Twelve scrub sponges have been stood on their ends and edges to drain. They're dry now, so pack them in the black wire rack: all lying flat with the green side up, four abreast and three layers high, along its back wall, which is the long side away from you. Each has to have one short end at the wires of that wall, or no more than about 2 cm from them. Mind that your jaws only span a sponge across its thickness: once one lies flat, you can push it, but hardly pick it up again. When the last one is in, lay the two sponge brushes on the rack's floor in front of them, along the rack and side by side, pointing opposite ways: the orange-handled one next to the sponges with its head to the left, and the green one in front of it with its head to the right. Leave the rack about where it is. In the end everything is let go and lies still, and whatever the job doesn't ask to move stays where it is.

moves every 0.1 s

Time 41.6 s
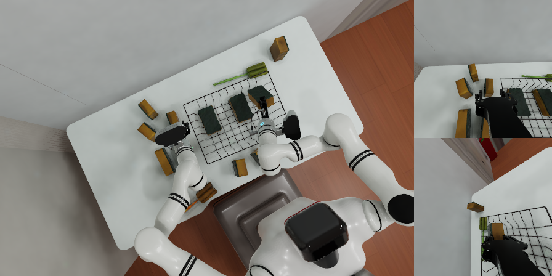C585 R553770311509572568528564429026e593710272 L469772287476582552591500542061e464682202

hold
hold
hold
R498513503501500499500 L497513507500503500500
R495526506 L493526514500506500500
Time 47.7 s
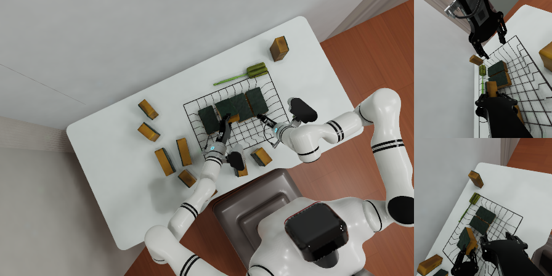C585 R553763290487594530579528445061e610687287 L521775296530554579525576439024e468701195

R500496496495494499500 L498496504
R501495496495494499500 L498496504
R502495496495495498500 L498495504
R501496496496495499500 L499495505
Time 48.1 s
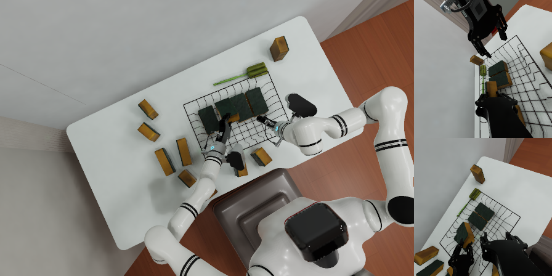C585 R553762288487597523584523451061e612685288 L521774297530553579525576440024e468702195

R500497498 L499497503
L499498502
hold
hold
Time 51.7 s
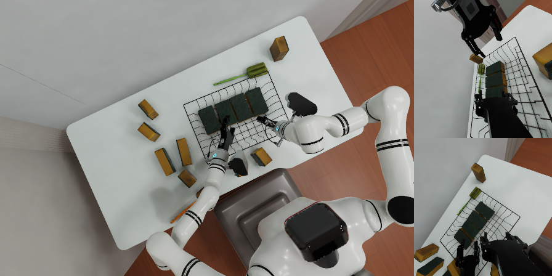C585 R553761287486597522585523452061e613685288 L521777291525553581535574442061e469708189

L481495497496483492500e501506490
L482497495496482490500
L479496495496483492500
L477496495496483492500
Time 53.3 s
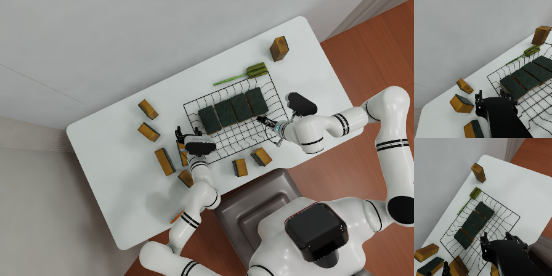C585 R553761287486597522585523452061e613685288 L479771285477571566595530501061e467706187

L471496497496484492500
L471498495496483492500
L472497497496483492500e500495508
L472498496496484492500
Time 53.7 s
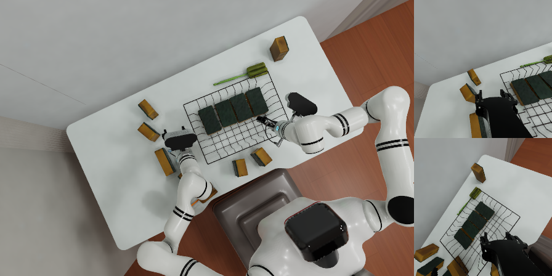C585 R553761287486597522585523452061e613685288 L467770283471578555595519523061e466703190

L475498496496484492500
L475498496496483492500
L475497498496484492500
L476498498496484492500
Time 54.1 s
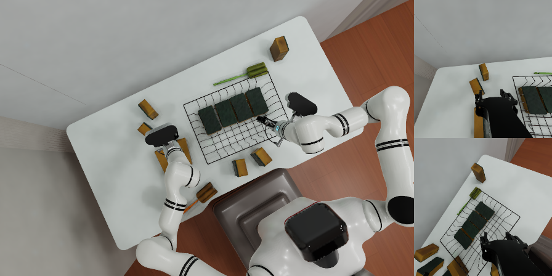C585 R553761287486597522585523452061e613685288 L456770281469585543589510545061e467700195

L486498499498490496500
L489498499498491496500
L487500498498489494500
L487498500498490495500
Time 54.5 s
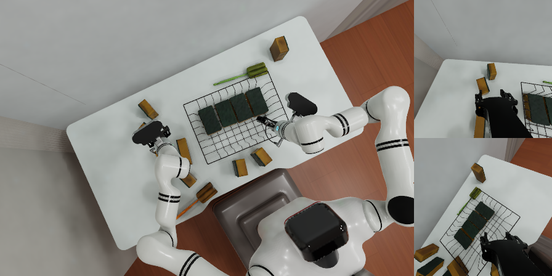C585 R553761287486597522585523452061e613685288 L450769280469588535582506558061e468698199

L491499500498491496500
L493499501498492496500
L494500500498492496500
L494500500499493496500
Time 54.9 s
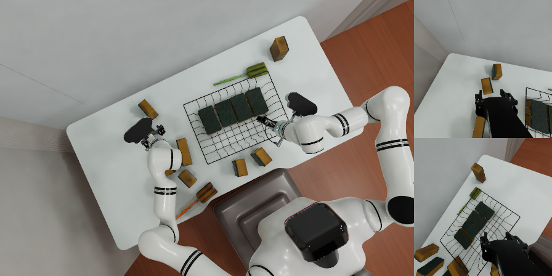C585 R553761287486597522585523452061e613685288 L446770280470591529574503567061e469696203

L497500501500496497500
L497500501499493496500
L496501501498489494500
L497501502498490495500
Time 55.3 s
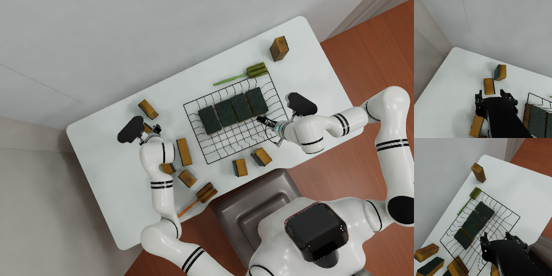C585 R553761287486597522585523452061e613685288 L444770279473593523566500575061e471694207

L500500502499495497500
L502499503
hold
hold
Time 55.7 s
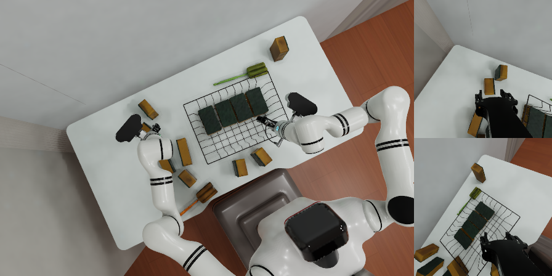C585 R553761287486597522585523452061e612685288 L444770280474594522564500577061e472693209

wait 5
R496498494496494498500
R492495487492487497500
R485496481490486498500
R484500477490487498500
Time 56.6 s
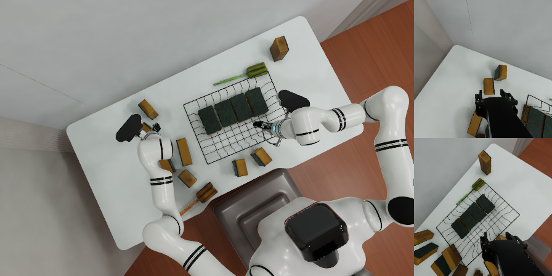C585 R550760282488599508593514465061e610684288 L444770280474594522564500577061e472693209

R481504472490486498500
R479506471490486497500
R478507469490486497500
R479507468490486497500
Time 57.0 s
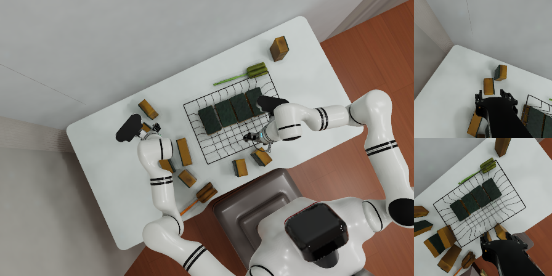C585 R542763270492599492598507484061e600686285 L444770280474594522564500577061e472693209

R480509468490485497500
R481509471491487497500
R488506480494492498500
R490505483495493499500
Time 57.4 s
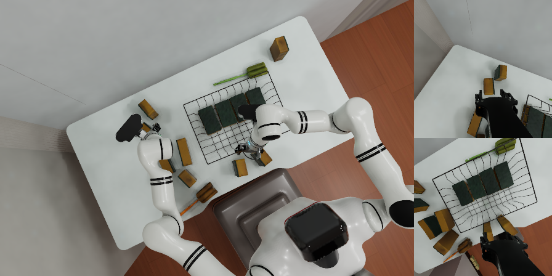C585 R536766261497598480600503500061e590688280 L444770280474594522564500577061e472693209

R491506485494492498500
R490505485494492498500
R492504487496494499500
R495502491498497500500
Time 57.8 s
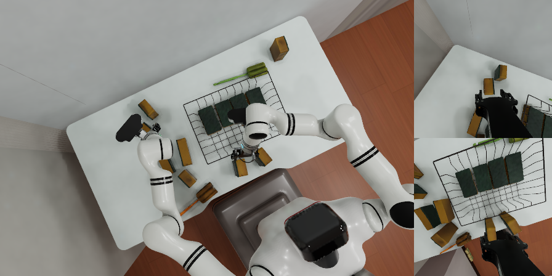C585 R533768256501596473600501509061e584688276 L444770280474594522564500577061e472693209

R497502493498497499500
R496503494497495499500
R496504493496495499500
R496504493497496499500
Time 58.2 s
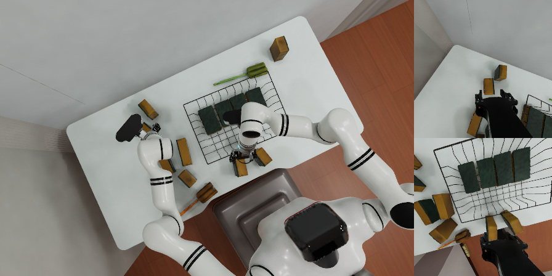C585 R532769254504595469599501516061e581689274 L444770280474594522564500577061e472693209

R497504493497495499500
R497503492497495499500
R498502495
R498500497
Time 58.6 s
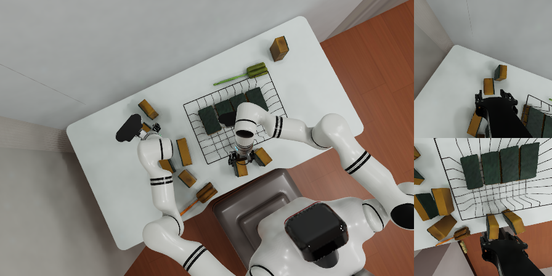C585 R531771253507594467598500520061e577689271 L444770280474594522564500577061e472693209

hold
hold
hold
R501512495
R502525490
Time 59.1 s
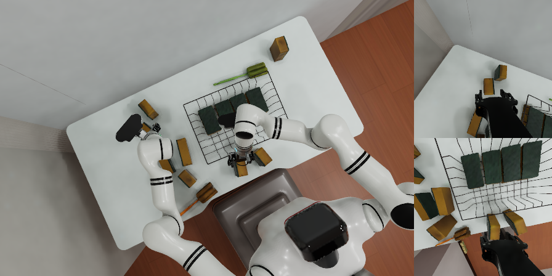C585 R531773251506594467598500521061e577690270 L444770280474594522564500577061e473693209

R504528489
R503524491
R502519494500500500494 L497513503
R502516495500500500494 L493526506
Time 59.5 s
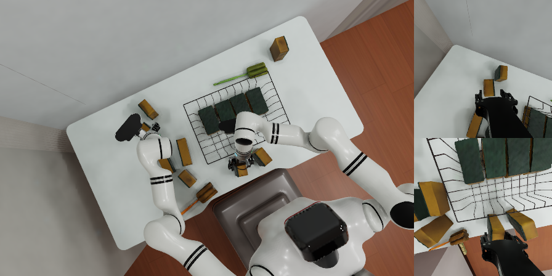C585 R532782248507594467598500521058e578696269 L443774281474594522564499577061e474693211

R502509497500500499488 L494528505
R501504498500500499488 L496523506
R500501500500500500488 L497518505500500500494
R500500500500499500488 L499515505500500500494
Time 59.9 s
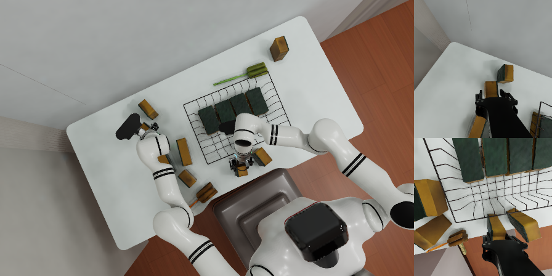C585 R532784247507594466598500521042e578697268 L440783283474594522564500577058e479695215

R500500501500500500488 L500508503500500500488
R500500501500500500488 L502502502500500500488
R500500500500500500488 L500499501500500500488
R500500500500500500488 L500500500500500500488
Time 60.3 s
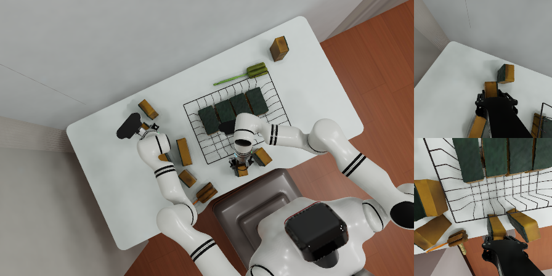C585 R532784247507594467598500521028e577697268 L440784283474594522564500577042e481695217

R500500500500500500488 L500500501500500500488
R500500500500500500488 L500500500500500500488
R500500500500500500494 L500499500500500500488
R500500500500500500494 L499500498500500500488
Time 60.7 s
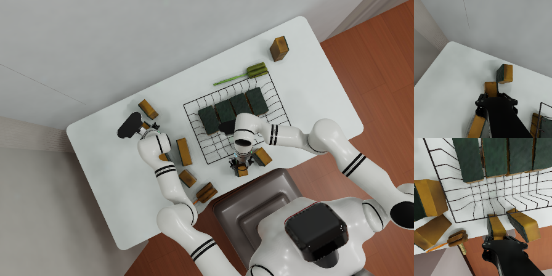C585 R532784247507594467598500521027e577697268 L441784284474594522564499577027e481695217

R500500500500500500494 L498500498500500500488
R500500500500500500504 L499500499500500500488
L500500500500500500494
L500500501500500500494
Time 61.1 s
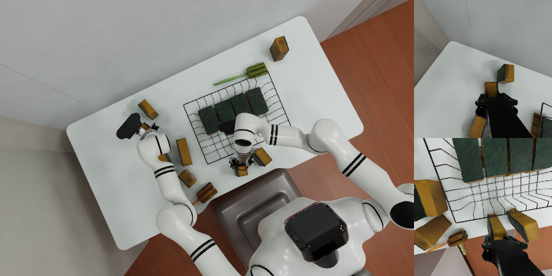C585 R532784247507594467598500521027e578696268 L440784283474594522564500577027e481695217

R500485501 L500500501500500500494
R500470502 L502500502500500500504
R499463504e503476512
R500464507501501502500e508476516
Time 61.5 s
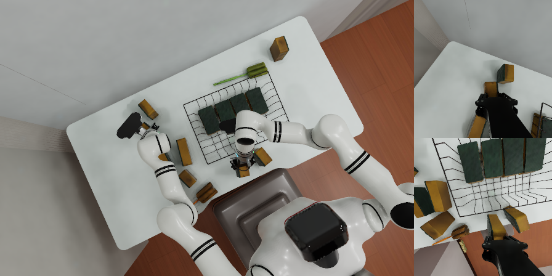C585 R532773247507594466598500520027e579691271 L441784283474594522564500577027e481695217

R500463510502503503500
R501464512503505504500
R500478508502503503500
R502476514503506505500 L511488502503496500500
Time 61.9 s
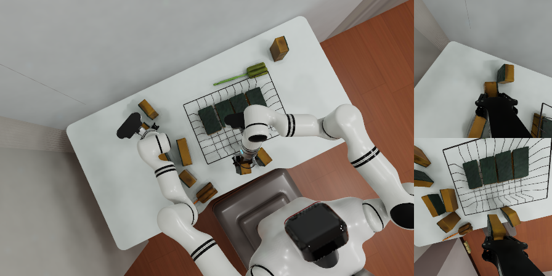C585 R532760251500595469599504515027e585684278 L442783284474594522562499578027e481695216

R502466518505512509500 L522476503506492499500
R502466525506514512500 L524475499507490500500
R504473527506514512500 L522477497508487500500
R504481527506514510500 L526480500509488499500
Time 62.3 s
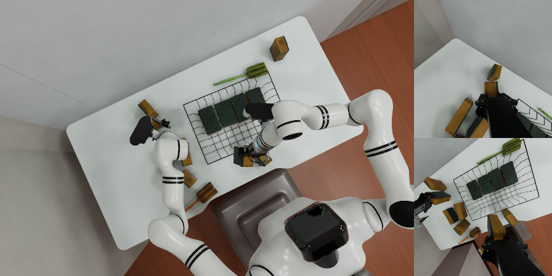C585 R533748259480596478598519496027e599679285 L454773286471591530548487587027e475698209

R504486526506513510500 L525481501508487499500
R503492518504508507500 L517488500505492500500
R503494518504509507500 L521488502505493500500
R502493520505512509500 L525485502507488499500
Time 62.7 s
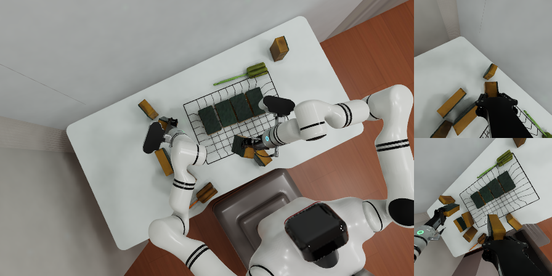C585 R533744266466593488593532484027e610679288 L463766287467588534532477592027e476700208

R503496516504508507500 L522489502506492499500
R503498517504509507500 L522489503506492500500
R502498520504512509500 L525486502508488499500
R503499516503508506500 L523489503505494500500
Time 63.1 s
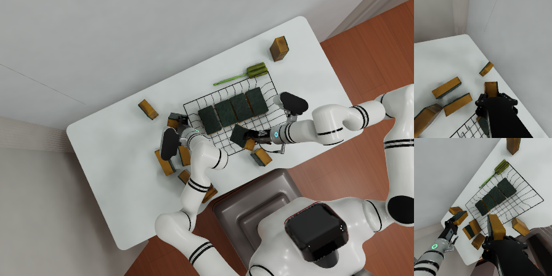C585 R534742273456590499586543473027e620680289 L473761288464585538519466592027e480702211

R503501517504509507500 L522491503505492500500
R502501521505512510500 L527487503508487499500
R504503515503508506500 L524491503506494499500
R504505515504509506500 L523493503506493500500
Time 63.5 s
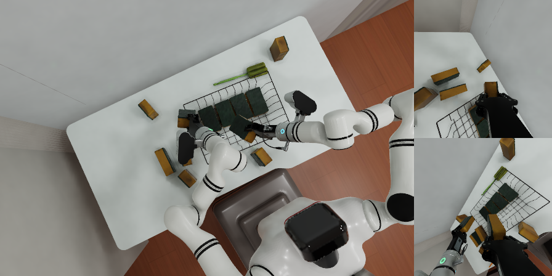C585 R535743280447584511577554465027e627684288 L481756290459582541505457590027e486704215

R503505520505512509500 L525491503508487500500
R505509521505513510500 L536492505509487499500
R505511522505514511500 L534494504510487499500
R504514520506513511500 L532500504510487499500e528499513
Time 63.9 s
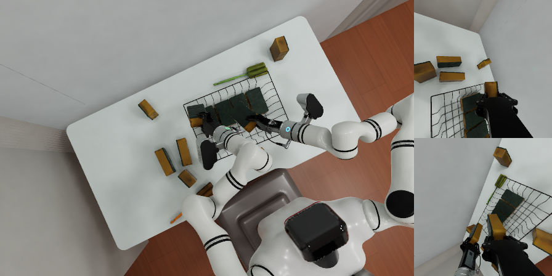C585 R536745289438573529560568457027e634694284 L493754291452576543485444582027e498706220

R504515519505513511500 L530504504509486499500e528496513
R503517517504514511500 L524514503508489499500
R503519517505514511500 L521526502507491500500
R502513508502508507500 L512521500503495499500
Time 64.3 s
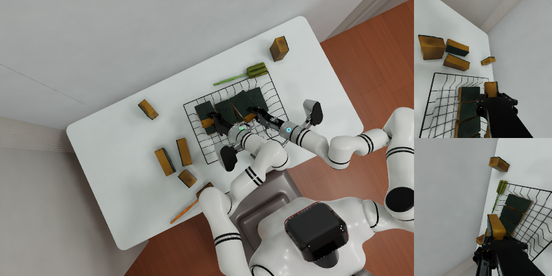C585 R537751297435560546540579454027e639711274 L502760292446572543471436571027e508707223

R502516508502509507500 L507507500e501493504
R502518513504511509500 Le494488506
R503518506501508506500 L497497502
R502515504501505504500 L497498501
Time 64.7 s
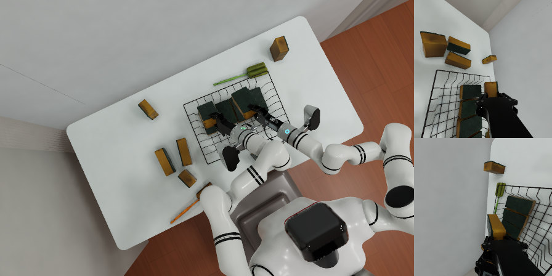C585 R538757301436552556527584453027e642722264 L503761293446572543471436571027e507705224

R500515503501504503500 L498499500
R502516502500503502500 Le496489505
R500511501501502502500 Le495487506
R501510502501502501500 L498497502
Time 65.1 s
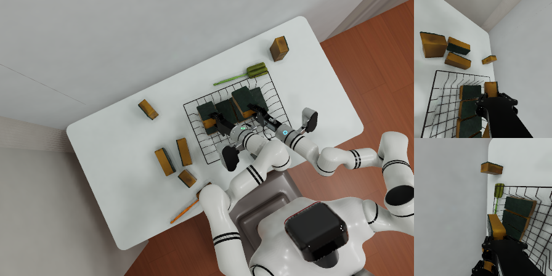C585 R538762302436549560523586454027e642726258 L503761293446572543471436571027e506703225

R500508501500502501500
R501508501500502501500
R500508500500502502500 Le498489505
R501508501 Le497487506
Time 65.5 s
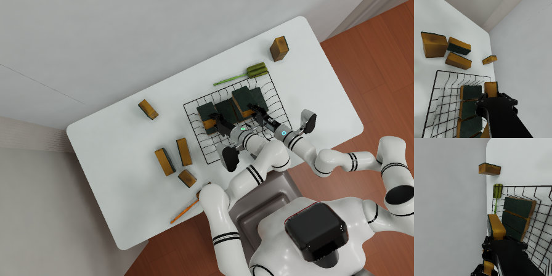C585 R538765303437547562519586454027e642728255 L503761292446572543471436571027e506702226

R501505500 L499498502
R500503500e500503494
R500501499e499503495
hold
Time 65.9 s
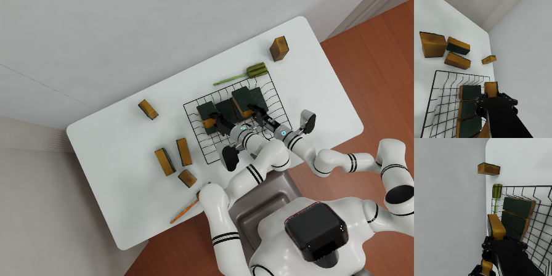C585 R538766303437547562519587454027e643729253 L503761292446572543471436571027e505700226

hold
hold
hold
hold
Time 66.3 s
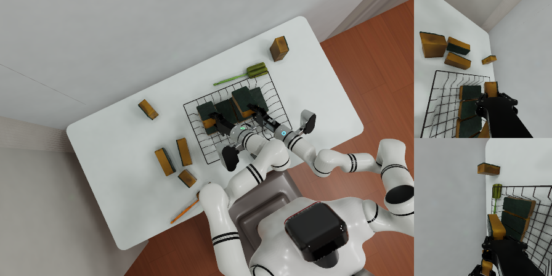C585 R538766303437547562519586454027e643729253 L503761292446572543471436571027e505700226

hold
hold
hold
hold
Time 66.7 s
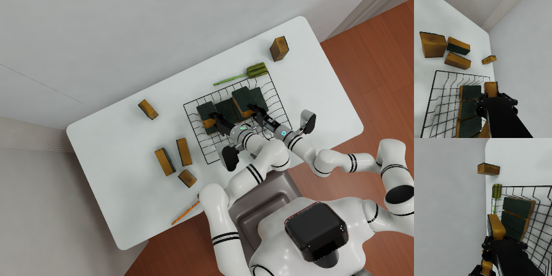C585 R538766303437547562519586454027e643729253 L503761292446572543471436571027e505700226

hold
R498514502
R496527505501501500500
R498530504
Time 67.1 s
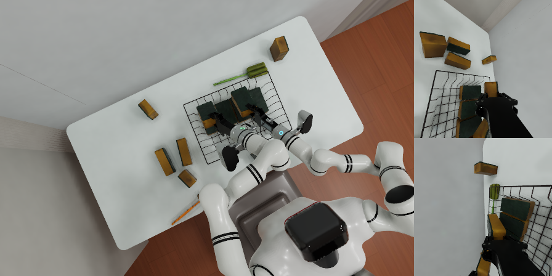C585 R537773305438547563519587454027e642730251 L503761292446572543471436571027e505700226

R498525502
R499520501
R500517501
R499509500500500500517
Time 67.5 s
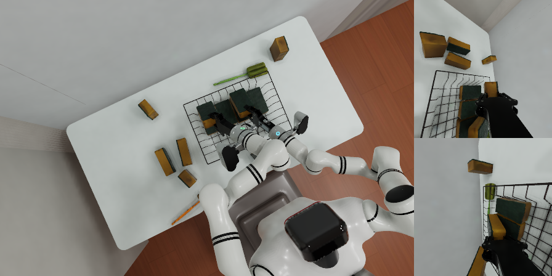C585 R537780305438547563519587454029e640732247 L503761292446572543471436571027e505700226

R500502500500500500517e499503494
R500499500500500500512
hold
hold
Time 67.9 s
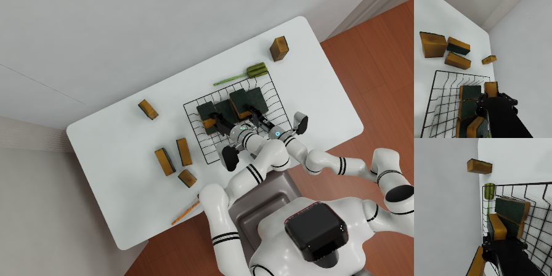C585 R537781305438547563519587454043e640733246 L503761292446572543471436571027e505700226

hold
hold
R501507498500500500519
R503513494500500500519
R505514488500500499512
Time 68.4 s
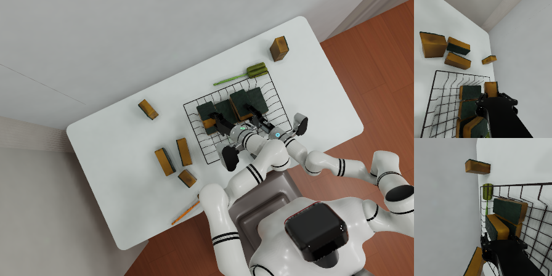C585 R538784303438547563519587454060e641734243 L503761292446572543471436571027e505700226

R505511485
R506505483
R508501482
R506486488
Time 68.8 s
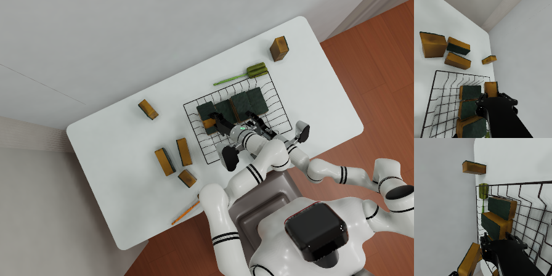C585 R540784297438547563519587454061e643734238 L503761292446572543471436571027e505700226

R504475495
R502465498
R500462498
R499477499
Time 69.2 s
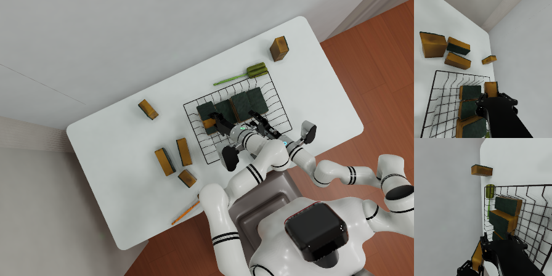C585 R541771296438547563519587454061e645733241 L503761292446572543471436571027e505700226

R500493501e500500499
Re500501496
hold
hold
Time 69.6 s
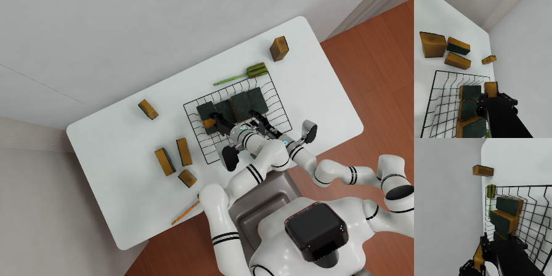C585 R541770296438547563519587454061e645733241 L503761292446572543471436571027e505700226

hold
L500513502
L499526504501499501500
L501530502
L503527501
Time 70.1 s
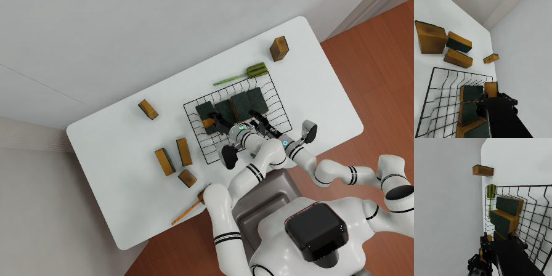C585 R541770296438547563519587454061e645733241 L502770294445571543471435570027e508703225

L502522501e504501501
L502518500e503498502
L502508501499501499518
L501503500499501500518
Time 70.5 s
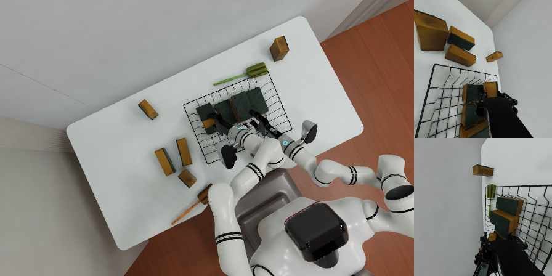C585 R541770296438547563519587454061e645733241 L502776294445572543471435571037e509703225

L500500500500500500512
hold
hold
hold
hold
